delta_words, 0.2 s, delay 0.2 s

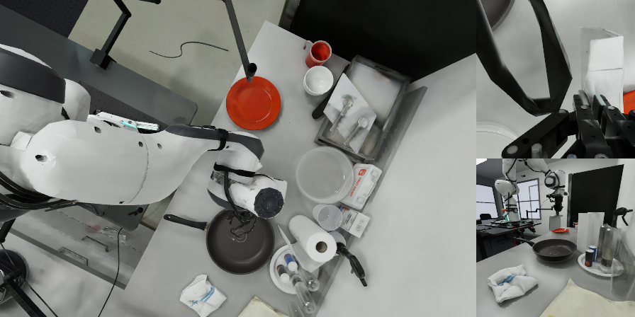R 33 819 -37, -10 99 12, -57 -16 81, 9. Camera 1080, 0 100 4, 100 0 0

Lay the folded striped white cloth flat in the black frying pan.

R left 5 up 13 near 60 tipaway 1 cw 9 close 9
